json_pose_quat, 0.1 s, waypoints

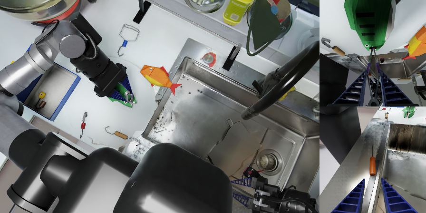R 151 -235 225, -23 84 -49, 97 26 0, 36. L 256 221 288, -10 -58 -81, 98 -17 0, 30. Camera 116 23 1203, 17 9 -98, 47 -88 0
{"right": {"position": [0.151, -0.235, 0.225], "rotation": [0.401, -0.525, -0.684, -0.308], "gripper": 0.036}, "left": {"position": [0.256, 0.221, 0.288], "rotation": [0.197, 0.729, 0.611, -0.237], "gripper": 0.030}}

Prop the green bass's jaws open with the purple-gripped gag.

{"right": {"position": [0.151, -0.236, 0.225], "rotation": [0.402, -0.526, -0.683, -0.307]}, "left": {"position": [0.257, 0.221, 0.265], "rotation": [0.195, 0.726, 0.618, -0.230], "gripper": 0.000}}
